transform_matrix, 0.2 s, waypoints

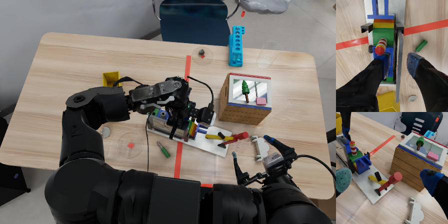R 191 -182 211, 83 49 -26, 54 -83 15, 93. L 256 8 154, -3 -16 -99, -97 23 -1, 23. Camera -6 22 863, 38 5 -92, 13 -99 0
right matrix: 0.141 0.537 0.831 0.191 0.269 -0.829 0.490 -0.182 0.953 0.155 -0.262 0.211; gripper: 0.093
left matrix: -0.223 -0.974 -0.030 0.256 -0.961 0.225 -0.160 0.008 0.162 -0.007 -0.987 0.154; gripper: 0.023

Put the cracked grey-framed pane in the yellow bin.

left matrix: -0.223 -0.974 -0.042 0.252 -0.960 0.227 -0.162 0.005 0.168 0.004 -0.986 0.139; gripper: 0.022
